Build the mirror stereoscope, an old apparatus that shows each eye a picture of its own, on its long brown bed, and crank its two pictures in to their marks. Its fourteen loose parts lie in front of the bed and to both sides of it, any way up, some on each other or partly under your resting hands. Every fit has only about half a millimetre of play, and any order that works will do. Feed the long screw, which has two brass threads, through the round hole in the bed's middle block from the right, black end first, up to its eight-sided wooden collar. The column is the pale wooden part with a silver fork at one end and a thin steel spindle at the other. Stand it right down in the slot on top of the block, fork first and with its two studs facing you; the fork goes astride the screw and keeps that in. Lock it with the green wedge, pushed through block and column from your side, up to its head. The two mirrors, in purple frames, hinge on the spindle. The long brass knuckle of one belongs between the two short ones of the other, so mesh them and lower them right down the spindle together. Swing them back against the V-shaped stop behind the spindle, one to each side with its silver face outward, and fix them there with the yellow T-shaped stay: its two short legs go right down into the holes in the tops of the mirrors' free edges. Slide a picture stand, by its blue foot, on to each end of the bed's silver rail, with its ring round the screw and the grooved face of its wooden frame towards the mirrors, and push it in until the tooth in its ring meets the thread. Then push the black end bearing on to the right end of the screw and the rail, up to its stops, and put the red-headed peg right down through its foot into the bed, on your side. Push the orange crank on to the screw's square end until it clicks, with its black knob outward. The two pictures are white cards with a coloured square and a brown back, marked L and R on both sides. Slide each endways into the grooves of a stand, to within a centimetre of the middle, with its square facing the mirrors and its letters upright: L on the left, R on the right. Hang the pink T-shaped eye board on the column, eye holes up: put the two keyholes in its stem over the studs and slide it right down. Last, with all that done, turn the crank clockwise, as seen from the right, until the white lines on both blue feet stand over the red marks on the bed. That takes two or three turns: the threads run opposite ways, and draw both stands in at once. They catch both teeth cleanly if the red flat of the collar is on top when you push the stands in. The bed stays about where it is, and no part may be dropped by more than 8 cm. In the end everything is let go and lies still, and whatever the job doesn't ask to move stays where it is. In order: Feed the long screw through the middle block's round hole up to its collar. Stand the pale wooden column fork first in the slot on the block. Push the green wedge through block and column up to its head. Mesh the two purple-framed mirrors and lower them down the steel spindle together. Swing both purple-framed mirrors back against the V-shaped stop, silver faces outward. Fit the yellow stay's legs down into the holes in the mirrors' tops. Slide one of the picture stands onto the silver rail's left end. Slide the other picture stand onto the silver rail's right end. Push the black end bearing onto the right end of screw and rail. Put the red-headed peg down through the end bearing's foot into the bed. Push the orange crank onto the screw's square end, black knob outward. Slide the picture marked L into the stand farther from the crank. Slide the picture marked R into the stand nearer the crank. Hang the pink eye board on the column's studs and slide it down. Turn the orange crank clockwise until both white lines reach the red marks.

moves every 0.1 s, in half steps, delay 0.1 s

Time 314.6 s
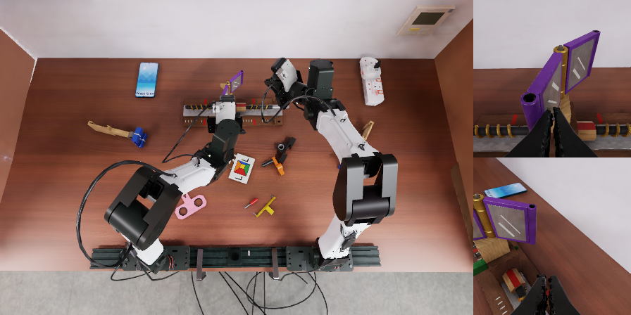C572 R523679370430541558560489579000 L492686356500524597600501500000

L498490499
L498492499
L500496500
L501500498
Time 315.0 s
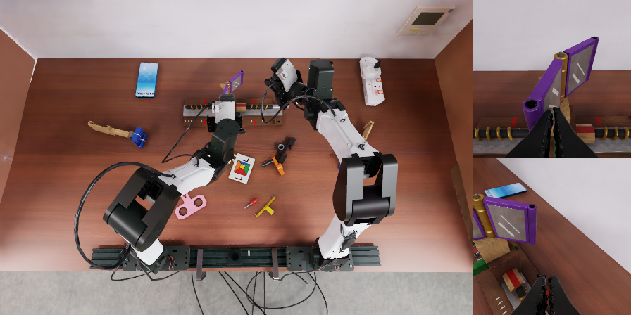C572 R523679370430541558560489579000 L492684356500523597600500500000

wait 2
L488498499500504500500
L477494499501508498500
R489504502501502498500 L470496502501508498500
R478508504501504498500 L470510502499510502500
